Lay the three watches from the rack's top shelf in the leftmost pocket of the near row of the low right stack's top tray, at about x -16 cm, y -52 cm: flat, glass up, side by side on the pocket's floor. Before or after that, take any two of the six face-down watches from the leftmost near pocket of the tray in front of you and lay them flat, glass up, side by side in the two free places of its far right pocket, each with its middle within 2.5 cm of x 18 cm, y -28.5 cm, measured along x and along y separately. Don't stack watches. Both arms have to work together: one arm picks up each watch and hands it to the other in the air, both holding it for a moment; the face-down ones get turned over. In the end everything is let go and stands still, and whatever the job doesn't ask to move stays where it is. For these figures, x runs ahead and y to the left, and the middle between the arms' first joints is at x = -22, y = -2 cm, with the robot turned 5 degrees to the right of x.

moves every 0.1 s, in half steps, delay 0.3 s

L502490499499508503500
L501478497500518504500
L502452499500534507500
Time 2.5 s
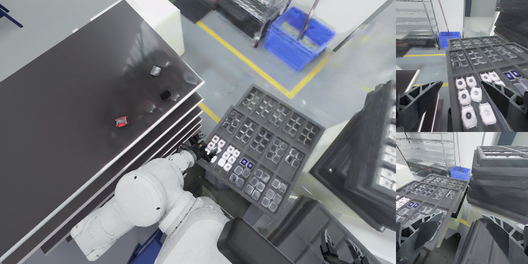C576 R629671191527558577594500467079e535647128 L514703288562559552565499424079e419632205

L501436497498548513500
L502416503502556515475
L503412505502558515475
L507406512499558517486
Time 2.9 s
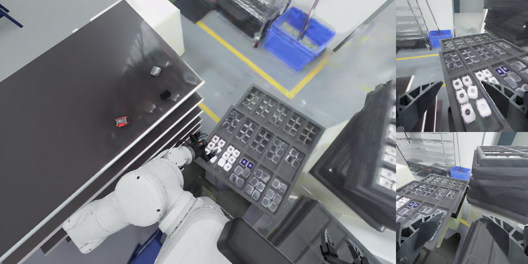C576 R629671191527558577594500467079e535647128 L514697286568563538550499413079e414630213

L508404518499556517500
L513398530499552517500
L511398535495546519500
L513396550493536520500
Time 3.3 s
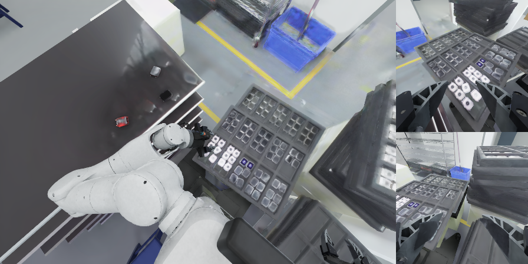C576 R629671191527558577594500467079e535647128 L515680285570572505510498400055e405624237

L515398556492528521500
L513402569491514524500
L509408578487502526500e560360606
L503422584487486526500
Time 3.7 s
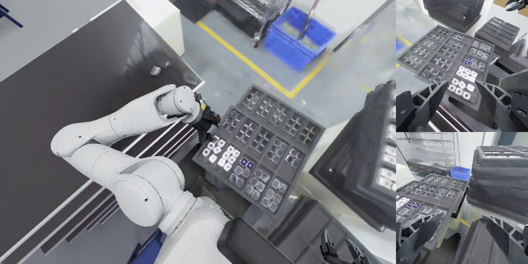C576 R629671191527558577594500467079e535647128 L518658291554581476477487404055e410611273

L500434586487474526500
L491448580490466522500
L482458580493460520500
L464472584499450522500e529360471
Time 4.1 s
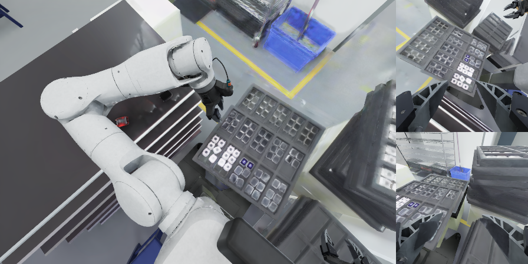C576 R629671191527558577594500467079e535647128 L519642306540586470487473405055e420586290

L454478588503446521500
L444486575503448517500
L440490571504446514500
L427496564507446512500e503440450
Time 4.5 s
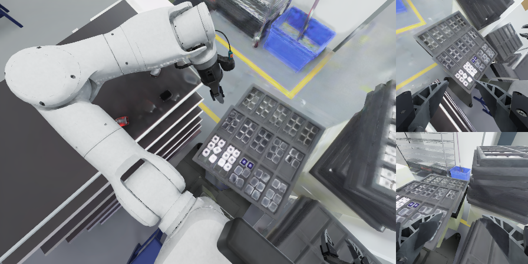C576 R629671191527558577594500467079e535647128 L515635320537590479521470407055e427564288

L417500561512446512500e500446444
L408502552517448509500
L402504546520450507500
L392506538523452503500e496452419
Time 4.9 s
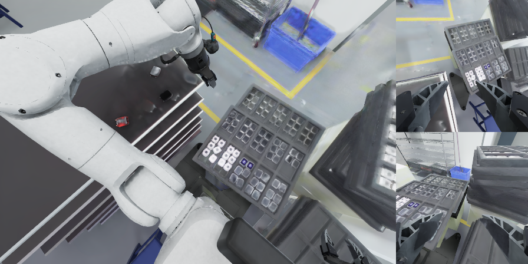C576 R629671191527558577594500467079e535647128 L504634332535593495553475419055e428552280

L385506533525454499500e497456416
L375510525530458499500
L378510518531464498500
L381510510532470495500
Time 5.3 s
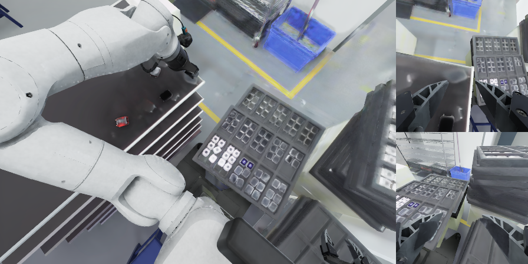C576 R629671191527558577594500467079e535647128 L484634342530593521579488440055e426544266

L382510509534472494500
L403510501526478494500
L427508499520484495500
L462504499511492498500
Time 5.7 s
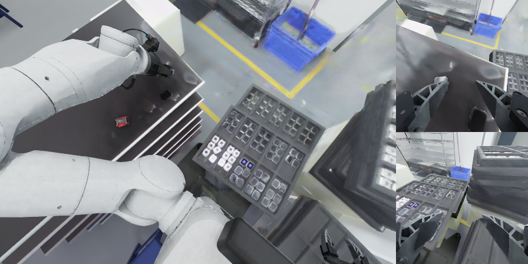C576 R629671191527558577594500467079e535647128 L457636348523582553592499461055e421542249

L486504496
hold
hold
hold
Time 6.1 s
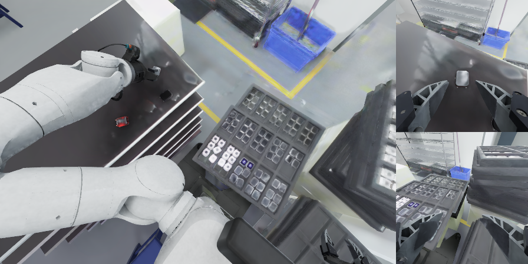C576 R629671191527558577594500467079e535647128 L448637348521576561594501467055e418544243

L499508503
L503520505500502500500
L508540509499504498500
L505550513500504500500
L503544510
L502532508
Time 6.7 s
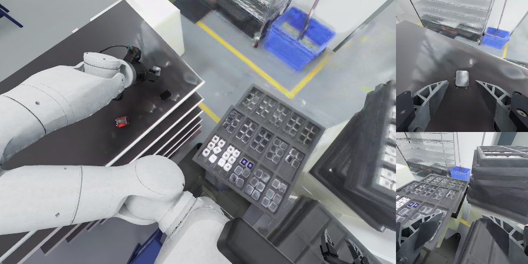C576 R629671191527558577594500467079e535647128 L449639349522576561594501466055e417545245

L500516504
L499510503
L498504501
hold
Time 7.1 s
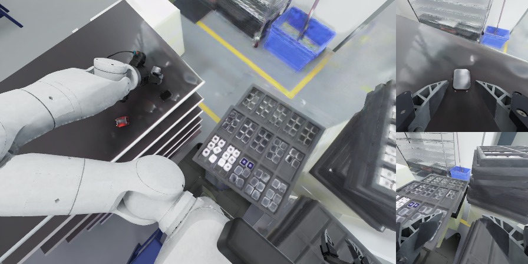C576 R629671191527558577594500467079e535647128 L450647351522576561594501465055e416548251

hold
hold
L500502500500500500460
L500500500500500500460
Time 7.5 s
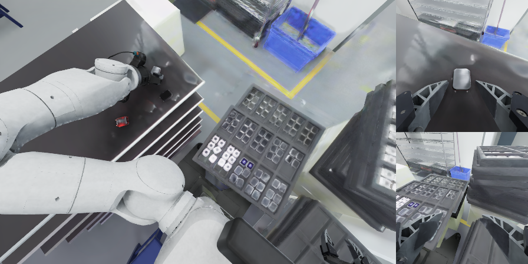C576 R629671191527558577594500467079e535647128 L449647351522576561594501465055e415548251

L500500500500500500460
L500500500500500500466
L500500500500500500466
L500500500500500500466
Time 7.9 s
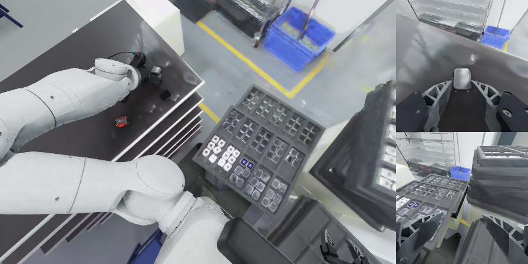C576 R629671191527558577594500467079e535647128 L449647351522576561594501465035e416548251

R492496514497494499500 L500490500
R486490527496488500500 L500478500
R471480557491476501500 L510454497500504500490
R460472575487468498500 L521438492501510502490
R449466591487462498474e575466462 L553442480501524506490
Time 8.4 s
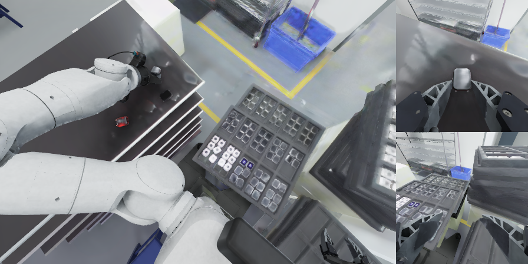C576 R628670192525559577595500469079e537646127 L449646351522576561594501465035e416548250

R447464594487460498474e592462467 L580456467501534509490
R438468592487458498485 L604474455502544511490
R438466595490460499500 L612486450501550513490
R437464593495462499500 L618496444501552513490
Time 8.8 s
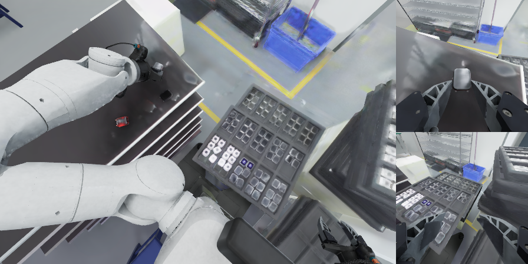C576 R618664210506566575600498494056e551642123 L458636346528578557587504451035e419544246

R437464593496464498500 L619500446501550513490
R435466590498466497500e601472526 L619508446501550513490
R433468591501466495500e599468534 L620512448503552512490
R432474585501466495500 L618518444504552511490
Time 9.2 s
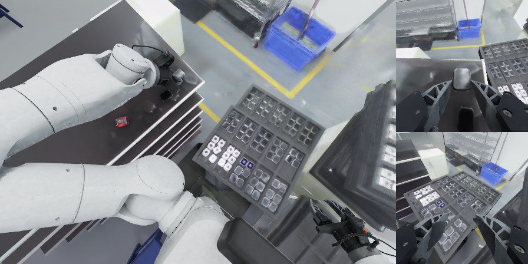C576 R605658228487570571598499520054e570637124 L481634336538580546564512424035e421542248

R432476582502468496500 L615524443503552510490
R437478582506470494500 L611530441502552508490e511526586
R438480581507470491500 L608534439502552508490e517532595
R436482580507470491500 L604536436500552504490
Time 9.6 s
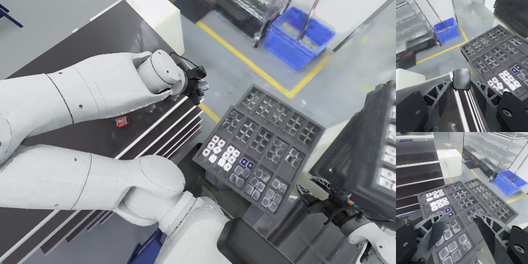C576 R593653243474569567592497539054e586633130 L501637327545583534536519409035e423543257

R435484583508470493500 L601538435499552503490
R432486585509468492500e542508603 L596540434500552500490
R430488586511466491500e532508609 L594540431500552500490
R431492587511466491500 L587540427499552498490
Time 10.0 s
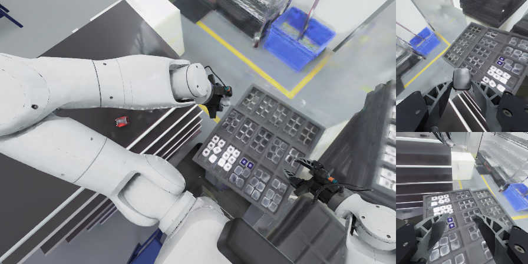C576 R578651261462568562580491559054e599633148 L525645313551585516495521402035e429549277

R428496587509466492500 L584540427499554498490e581522566
R441498572508470493500 L567534440499544498490e570520552
R455498557508476493500 L556524453498532497490
R475500533504488495500 L530512473499518498490
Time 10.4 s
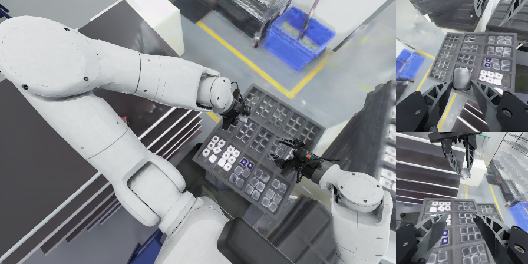C576 R564650278452567557563482575054e604635168 L542653299554584496459522412035e442552290

R488498514 L512506488500508500490
R498498504 L505500497
hold
hold
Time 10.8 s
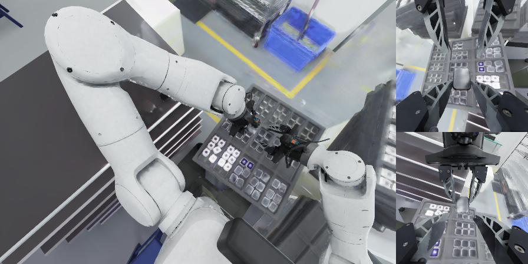C576 R558650285448567553554478581054e604636179 L549656293554583488447522418035e451554296

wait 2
R492508507
R487514513
R477524520
R473530525501498502500
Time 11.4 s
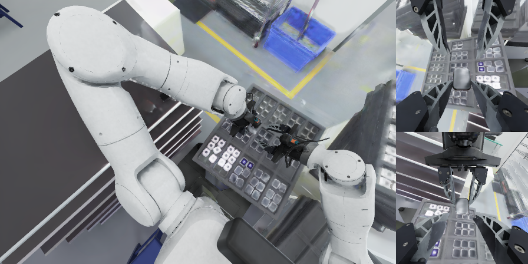C576 R558650286448567553554477581054e604636181 L550656293554583487446523419036e451554296

R474528520
R481522516
R489514509
R493508504
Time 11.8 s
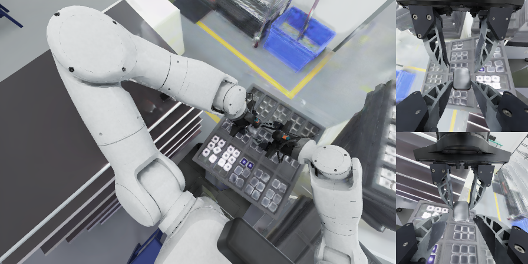C576 R554654290448566553554477581054e602638183 L550656293554583487446523419036e451554296

R498504501498500501460
R497502499498500501460
R499500498500500500460
R500500500500500500465
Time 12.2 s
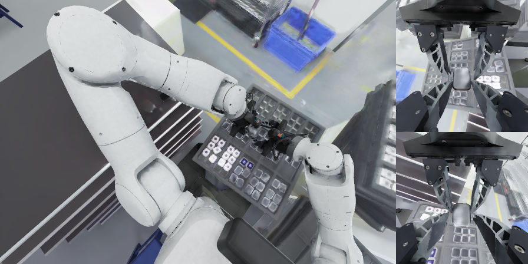C576 R552657292447566553554477581048e601639185 L550656293554583487446523419036e451554296

R500500500500500500465
R500500500500500500465
hold
hold
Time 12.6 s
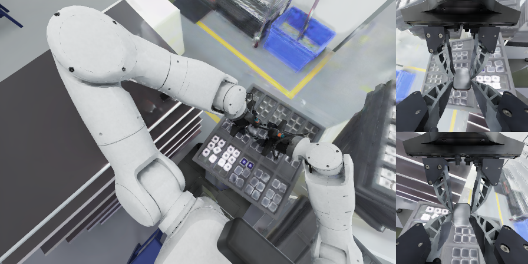C576 R552657292447566553554478581036e601639185 L550656293554583487446523419036e451554296

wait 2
L500500500500500500519
L498500501500500500519
R502496499 L494492501500500500517
R504494495 L490486503
R515488477501496497490 L472474512500494500500
R526484461500492496490 L453464519498490501500
R532500437496478489490 L437466528494480501500
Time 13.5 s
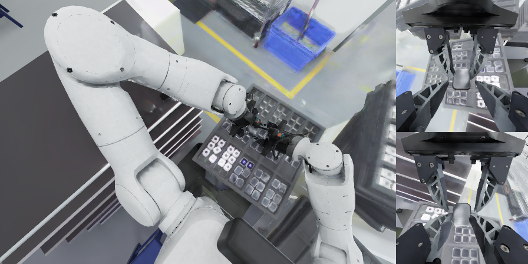C576 R552657291447566553554478582036e601638185 L549655293554583487446522419053e449554295

R535518419495466484490 L429474537492472502500
R536536407493458481490 L424482536492468502500
R532548402491454480490 L425482535492466502500e417526449
R535552402488450479490 L423480531492466502500e428516441
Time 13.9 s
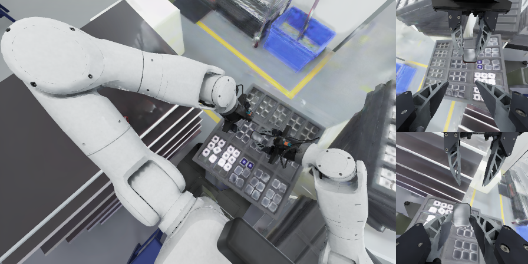C576 R557657279444571543538476589036e605634179 L537649298554584490456518412053e435555288

R537552406489450481490e522454475 L425476530492466502500
R539550409490450483490e523454480 L419474532495464503500
R542550406487450482490 L415474534497462502500
R540548411485450483490 L412474529497462499500
